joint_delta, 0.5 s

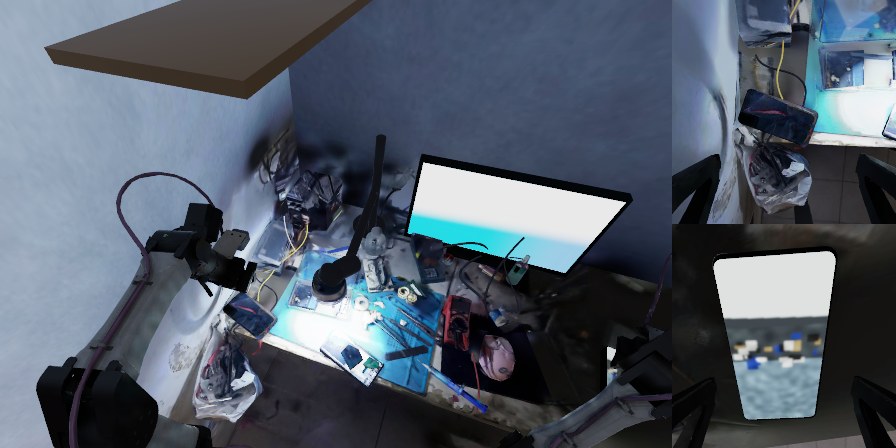R joints -62 127 102 -65 1 -33, 196 -688 72, -2 -1 -100, -48 -88 2, 89. L joints -4 86 83 -63 5 11, 343 275 240, 39 -11 -91, -26 -96 0, 89. Camera -95 20 879, 69 2 -72, 2 -100 -1

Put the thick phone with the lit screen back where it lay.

R500503502498484499501 L500500500500500500501
